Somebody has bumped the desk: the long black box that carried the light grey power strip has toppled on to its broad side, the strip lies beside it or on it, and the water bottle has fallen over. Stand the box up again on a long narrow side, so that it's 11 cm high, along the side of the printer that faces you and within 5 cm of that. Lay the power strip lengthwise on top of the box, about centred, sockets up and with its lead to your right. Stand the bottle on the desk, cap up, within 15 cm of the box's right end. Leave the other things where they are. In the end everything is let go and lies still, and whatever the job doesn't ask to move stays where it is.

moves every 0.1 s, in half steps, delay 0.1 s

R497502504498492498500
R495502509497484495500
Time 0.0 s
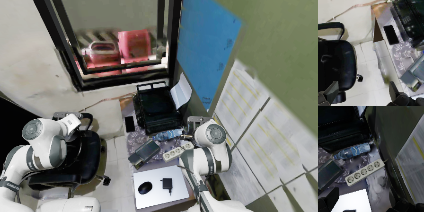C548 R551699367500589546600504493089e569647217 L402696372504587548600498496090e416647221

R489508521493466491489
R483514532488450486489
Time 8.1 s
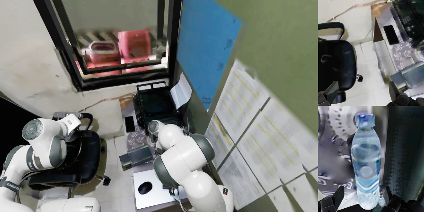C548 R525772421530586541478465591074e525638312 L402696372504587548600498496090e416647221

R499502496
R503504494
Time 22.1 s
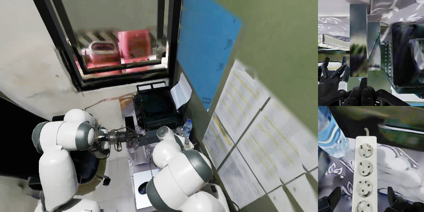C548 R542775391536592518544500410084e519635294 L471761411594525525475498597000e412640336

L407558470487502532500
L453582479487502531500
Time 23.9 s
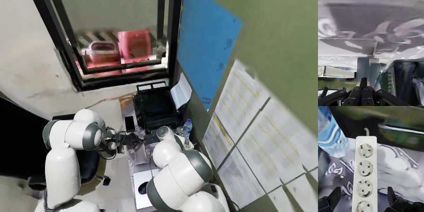C548 R542775391536592518544500410084e519635294 L478779411587544522476499597000e419645341

L518508513
L519508511
L519508511
L517508511
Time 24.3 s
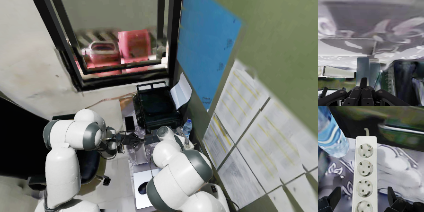C548 R542775391536592518544500410084e519635294 L478780411587544522475499597000e419645341

L513508508
L508506503
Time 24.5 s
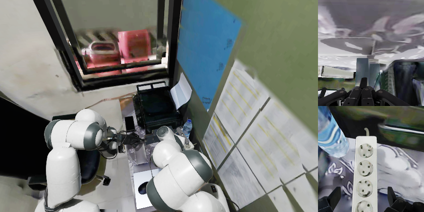C548 R542775391536592518544500410084e519635294 L480780412587544522476500597000e420646341

hold
hold
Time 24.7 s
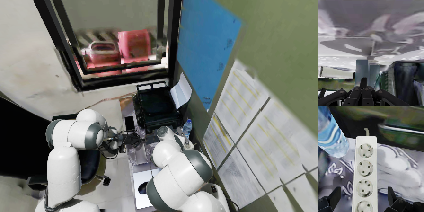C548 R542775391536592518544500410084e519635294 L480781412587544522476500597000e420646342

L496498499
L496496499
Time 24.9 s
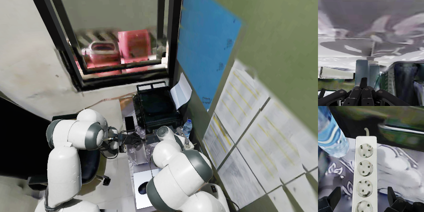C548 R542775391536592518544500410084e519635294 L480781412587544522476500597000e420646342

L496496499
L496496499
L496496499
L496496499
L496496499
L496496499
R502510500 L482490495500500500514
R504520503 L469482491500500500509
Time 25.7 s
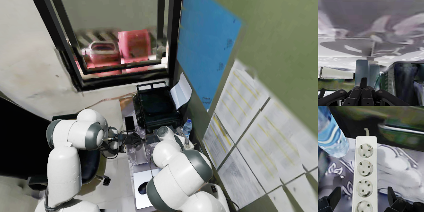C548 R541775391536592518544500410084e519635294 L480781412587544522476500597004e420646342

R509544507 L436464483500500500540
R517562511 L407448470500500500532
